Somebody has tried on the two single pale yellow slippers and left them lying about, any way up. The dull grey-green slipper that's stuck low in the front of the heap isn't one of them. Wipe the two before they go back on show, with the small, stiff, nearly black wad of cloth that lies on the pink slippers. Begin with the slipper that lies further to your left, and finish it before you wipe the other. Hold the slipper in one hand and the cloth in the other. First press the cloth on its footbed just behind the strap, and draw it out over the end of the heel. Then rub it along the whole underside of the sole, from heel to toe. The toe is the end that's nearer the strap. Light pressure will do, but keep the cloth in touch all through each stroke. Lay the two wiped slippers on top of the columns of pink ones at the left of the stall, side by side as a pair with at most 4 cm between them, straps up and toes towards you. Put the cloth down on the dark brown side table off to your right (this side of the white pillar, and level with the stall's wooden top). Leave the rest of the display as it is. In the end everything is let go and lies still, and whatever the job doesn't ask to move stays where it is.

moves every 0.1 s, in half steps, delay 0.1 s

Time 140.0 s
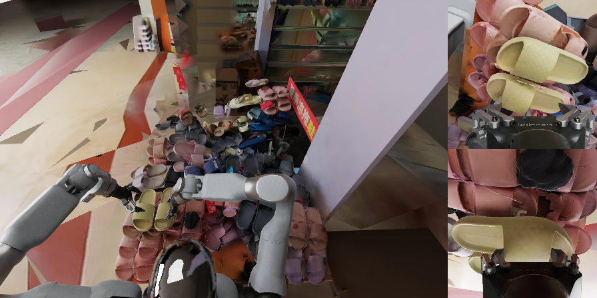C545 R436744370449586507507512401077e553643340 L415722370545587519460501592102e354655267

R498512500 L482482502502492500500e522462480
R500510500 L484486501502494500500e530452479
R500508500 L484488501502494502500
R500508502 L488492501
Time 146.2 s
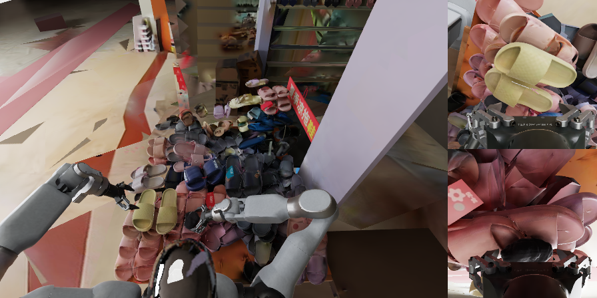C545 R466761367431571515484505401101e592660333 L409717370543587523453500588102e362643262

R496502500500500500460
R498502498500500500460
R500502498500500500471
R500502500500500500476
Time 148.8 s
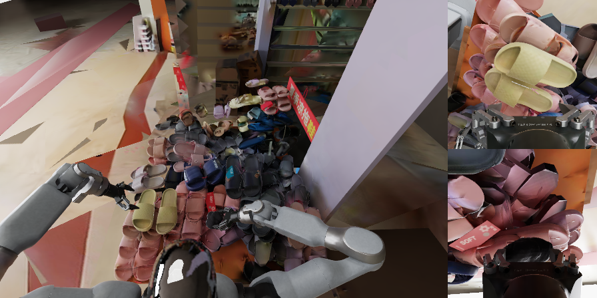C545 R496752364427566518474498404071e619672299 L409717370543587523453500588102e362643262

R556498495497510506490
R552494493499510506490
R563494490499510506490
R551492491499510506490
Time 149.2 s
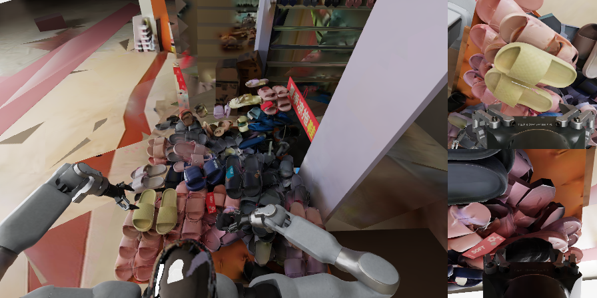C545 R509753361427564521468495405072e626687282 L409717370543587523453500588102e362643262

R550490493499512508490
R561490488499512506490
R550486493501510508490
R551488491501512506490
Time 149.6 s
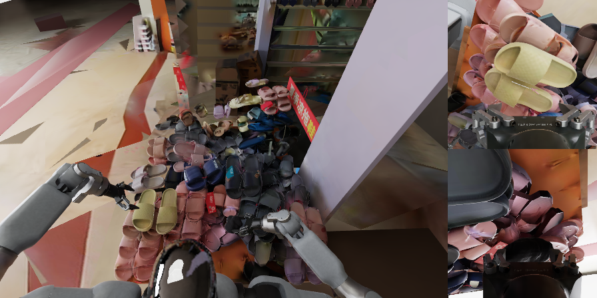C545 R521751358426562526461492408072e625715262 L409717370543587523453500588102e362643262

R565496486498514504490e475540422
R555494487500512504490e482512431
R559500484500512500490
R566498480498514502490
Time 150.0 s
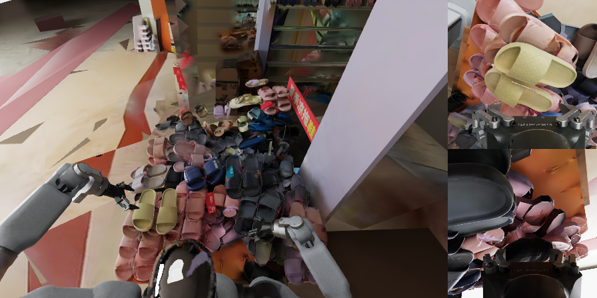C545 R533751355427561531454491411072e620723248 L409717370543587523453500588102e362643262

R557498483498512502490
R559498482498512502490e478486438
R566498476498514500490e475474428
R562504478498514500490
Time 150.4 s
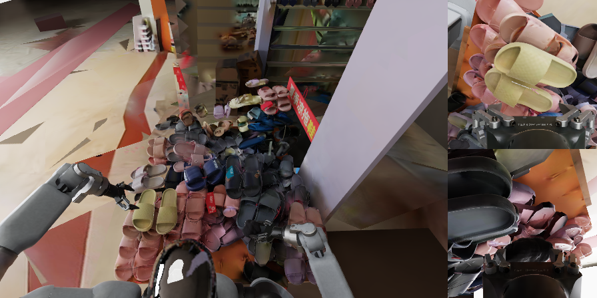C545 R543750351428560536448489415072e615725237 L409717370543587523453500588102e362643262

R558504476500514500490
R564502472500514500490e468478435
R558500476498514500490e475464444
R560506472496514498490
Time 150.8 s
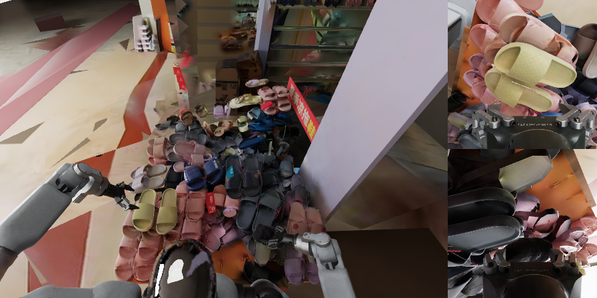C545 R556750345433560543440489421072e608722224 L409717370543587523453500588102e362643262

R563506468498514500490
R560504474500514500490e469468449
R560506472500514500490e471454450
R565510466496516498490
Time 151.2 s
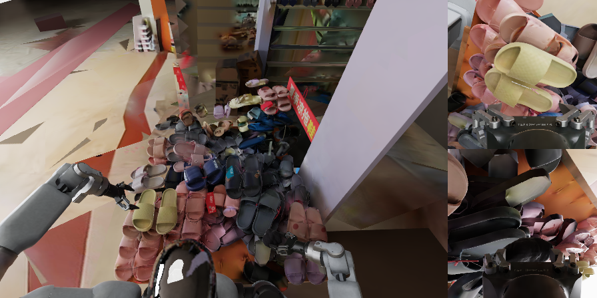C545 R566751340436560548434488426072e603718215 L409717370543587523453500588102e362643262

R559510468496516498490
R559510470498514498490
R563510466498514498490e469458465
R561510470498514498490e473452468
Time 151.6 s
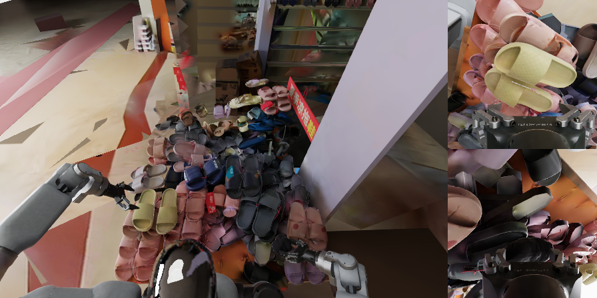C545 R579753333442561553426487434072e596713207 L409717370543587523453500588102e362643262

R561514468498514498490
R563514468498516498490
R559514470498516498490e476474480
R560514472498514498490e482472484
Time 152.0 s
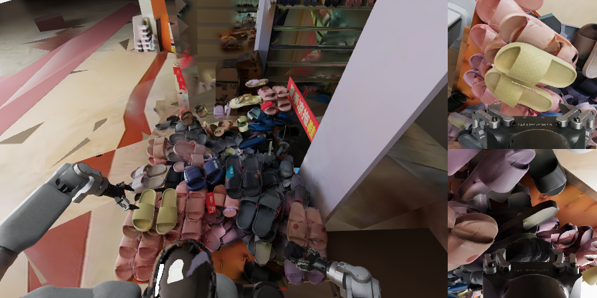C545 R589755328447563557421487441072e591708202 L409717370543587523453500588102e362643262

R568518472498516498490
R562516476498514498490
R562518478498514498490
R566520480498514498490
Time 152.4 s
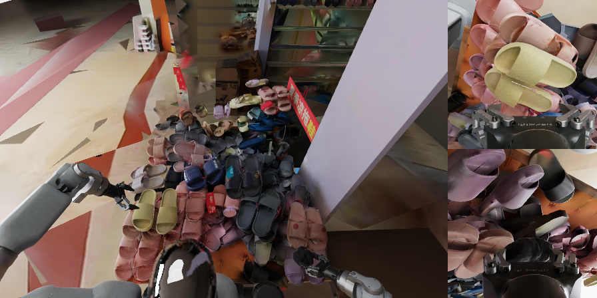C545 R601758323454564561415488449072e588705200 L409717370543587523453500588102e362643262

R562520480498514498490
R563520484498514498490e502490500
R569522487500516498490e506492503
R565522488498514498490
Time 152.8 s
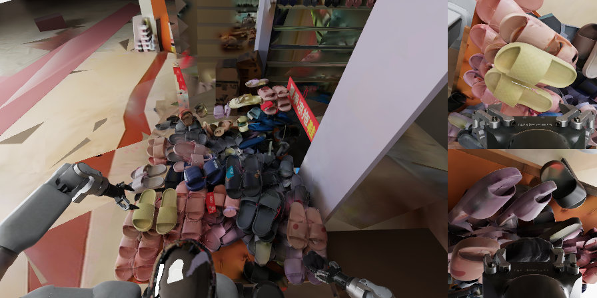C545 R615763319462565565410489459072e588704200 L409717370543587523453500588102e362643262

R564524494498514498490
R568524498498514498490
R564524498500512498490
R566524502500512498490
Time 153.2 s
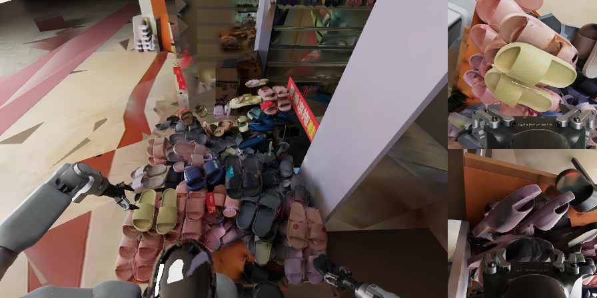C545 R626767318468566567406489466072e590704201 L409717370543587523453500588102e362643262

R569526506498514498490
R567526506498514498490
R565526506500514498490
R569528508500514496490
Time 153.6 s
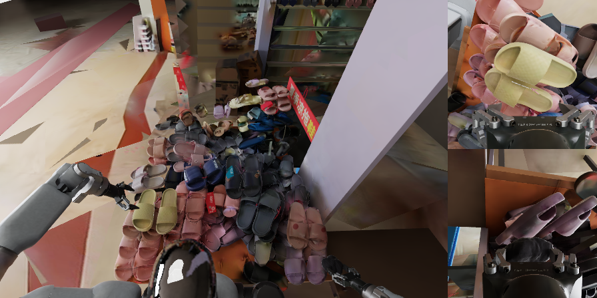C545 R639772319475567570404490476072e594706204 L409717370543587523453500588102e362643262

R567528512498514496490
R568528514498514498490e530498525
R568530514498514498490e531496527
R567534512498514496490
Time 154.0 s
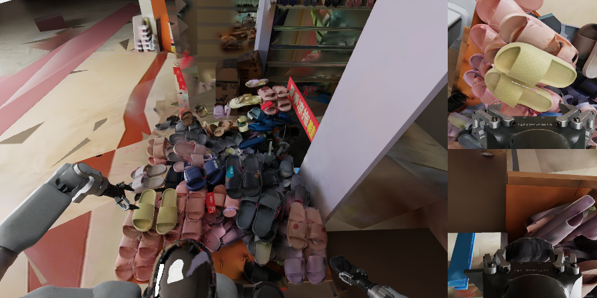C545 R652777321484568571401491486072e598708208 L409717370543587523453500588102e362643262

R566534516498514496490
R566532520498514498490
R566532520498514498490
R541520512500508498490
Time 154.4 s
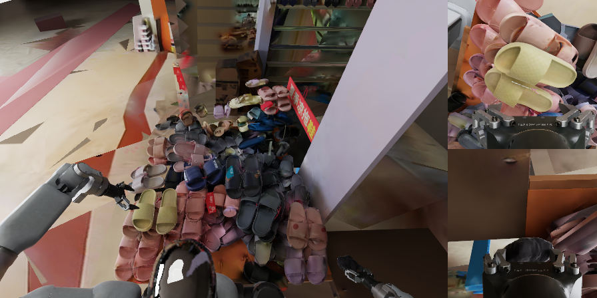C545 R665784324492570571400493496072e604710214 L409717370543587523453500588102e362643262

R539522512500508498490e520496522
R554530519498512496490e527496532
R560538518496514496490
R558536521498514498490
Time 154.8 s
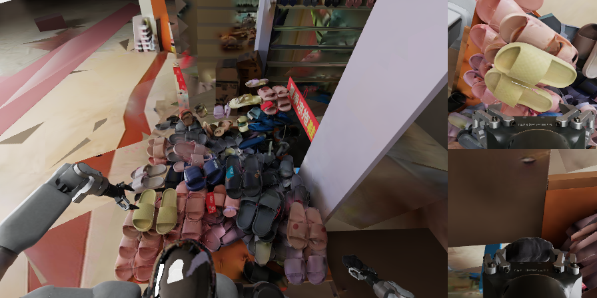C545 R675789327499571570400495503072e608711219 L409717370543587523453500588102e362643262

R560540520498514498490
R554536519498512496490
R552538519498514496490
R554542521498514496490e524506544
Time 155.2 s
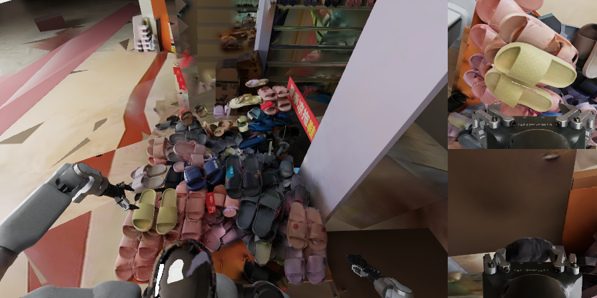C545 R688798331509572569401498515072e613714227 L409717370543587523453500588102e362643262

R540534516498510498490e522500538
R537540511496510498490
R537544511496512496490
R527534512498510496490
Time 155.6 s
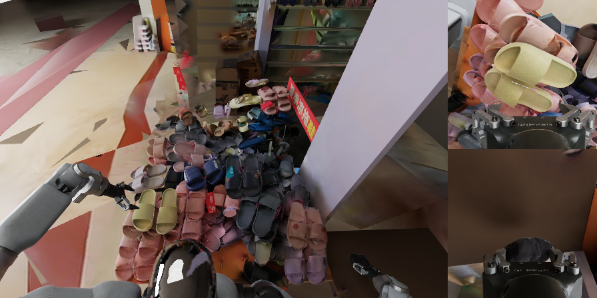C545 R695805333514574566402499522072e616716233 L409717370543587523453500588102e362643262

R511528507
R504530504
R502530502
R502522504
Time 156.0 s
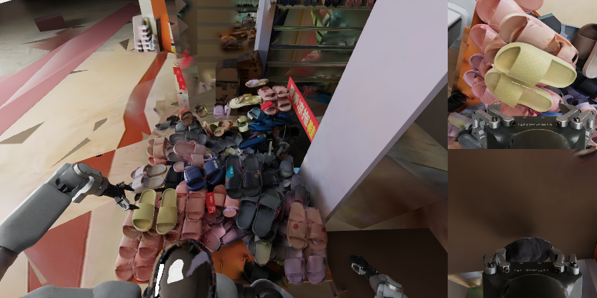C545 R697812334517574565403500525071e617719236 L409717370543587523453500588102e362643262

R502514504
R504510504
R504510504
R502510504
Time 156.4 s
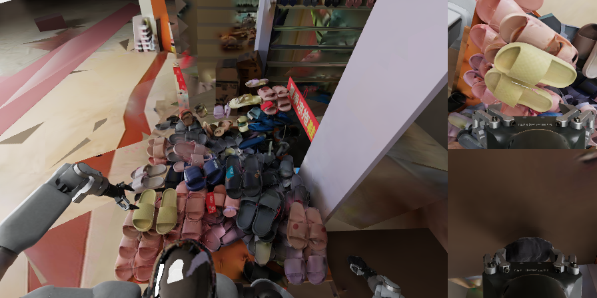C545 R697816334517574565403500525071e617720238 L409717370543587523453500588102e362643262

R502510504e505496512
R502510504e507496511
R502510500
R504504500
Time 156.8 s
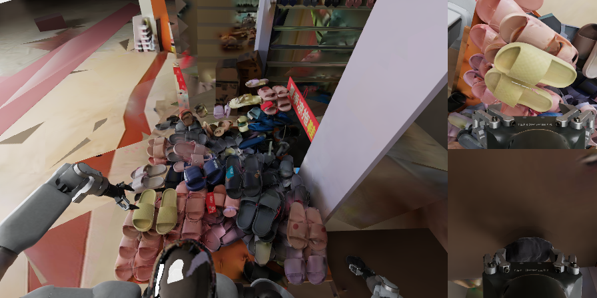C545 R696819334517574565403500525071e618720239 L409717370543587523453500588102e362643262

R504498504
R502496504
R502496504
R502496504
R502498504
R500498502
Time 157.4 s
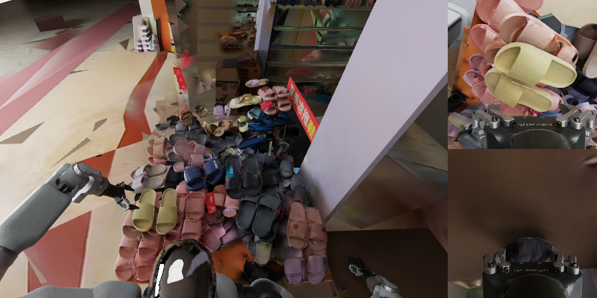C545 R697819334517574565403501525071e618720240 L409717370543587523453500588102e362643262

hold
hold
hold
hold
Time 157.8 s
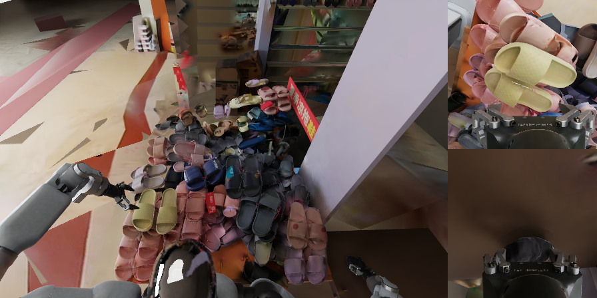C545 R697818335517574565403501525071e618720240 L409717370543587523453500588102e362643262

R500500498500500500532
R500500498500500500532
R500500500500500500526
R500502500500500500509
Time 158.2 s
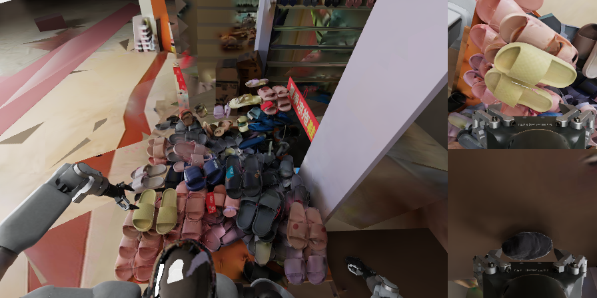C545 R697818335517574565403501525101e618720240 L409717370543587523453500588102e362643262

hold
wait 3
R497490490
R496478478
R490464461
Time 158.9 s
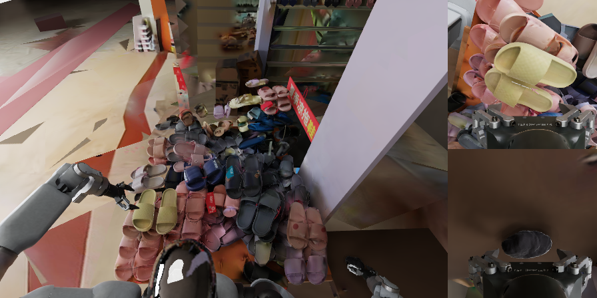C545 R697817334518573566403501525102e618719238 L409717370543587523453500588102e362643262

R487452451
R488438455
R488430463
R490418475
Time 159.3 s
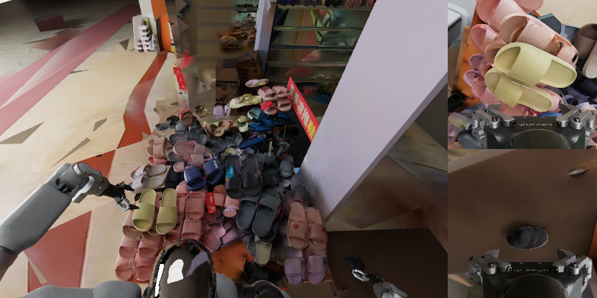C545 R695806326518573566403501525102e614714229 L409717370543587523453500588102e362643262

R492410481e487444467
R495442490e497458484
R495484494
R498502496
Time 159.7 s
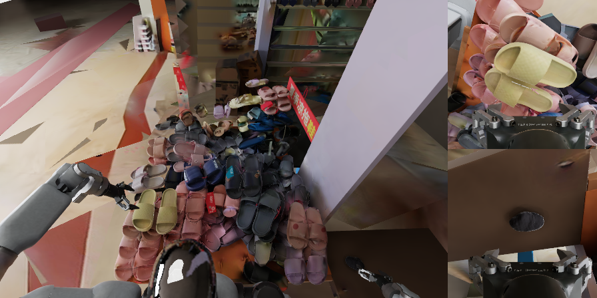C545 R694793323518573566403501525102e612706223 L409717370543587523453500588102e362643262

hold
hold
hold
hold
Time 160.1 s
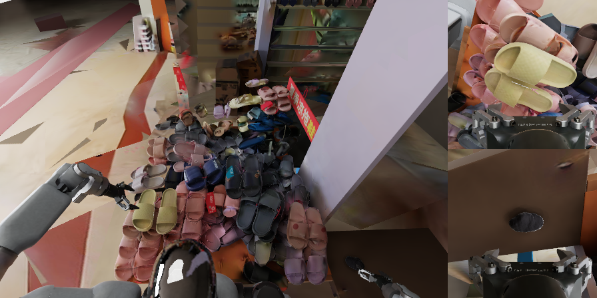C545 R694793322518573566403501525102e612706223 L409717370543587523453500588102e362643262

hold
hold
hold
hold
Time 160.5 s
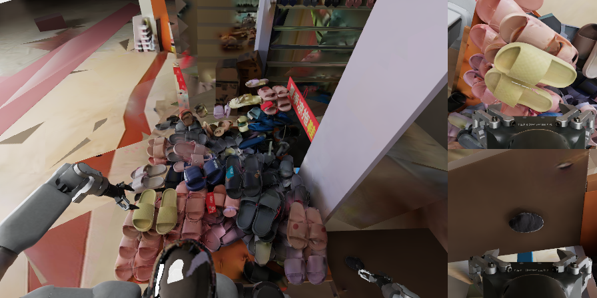C545 R694793322517574566403501525102e612706223 L409717370543587523453500588102e362643262

hold
hold
hold
hold
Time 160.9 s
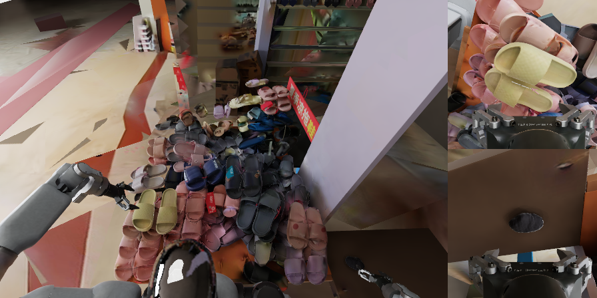C545 R694793322517574565403501525102e612706223 L409717370543587523453500588102e362643262

done
